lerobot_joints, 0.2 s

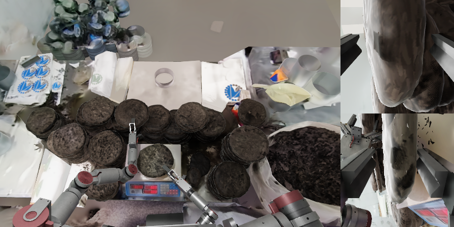R joints 84 -112 -105 -64 146 8 -78, 327 9 240, 71 61 -34, -26 -22 -94, 46. L joints 39 89 25 -41 10 63 -45, 631 200 237, 94 5 -35, -35 -1 -94, 74. Camera 13 -15 1502, 47 -1 -88, -5 -100 -1
{"right_j1.pos": 83.8, "right_j2.pos": -111.5, "right_j3.pos": -105.1, "right_j4.pos": -64.1, "right_j5.pos": 146.0, "right_j6.pos": 7.9, "right_j7.pos": -77.6, "right_grip.pos": 56, "left_j1.pos": 39.1, "left_j2.pos": 88.6, "left_j3.pos": 25.0, "left_j4.pos": -41.3, "left_j5.pos": 10.3, "left_j6.pos": 62.8, "left_j7.pos": -44.7, "left_grip.pos": 89}

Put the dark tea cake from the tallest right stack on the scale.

{"right_j1.pos": 84.7, "right_j2.pos": -110.8, "right_j3.pos": -107.0, "right_j4.pos": -65.5, "right_j5.pos": 145.6, "right_j6.pos": 3.1, "right_j7.pos": -75.7, "right_grip.pos": 57, "left_j1.pos": 39.1, "left_j2.pos": 87.3, "left_j3.pos": 23.8, "left_j4.pos": -46.2, "left_j5.pos": 10.7, "left_j6.pos": 65.9, "left_j7.pos": -43.4, "left_grip.pos": 94}
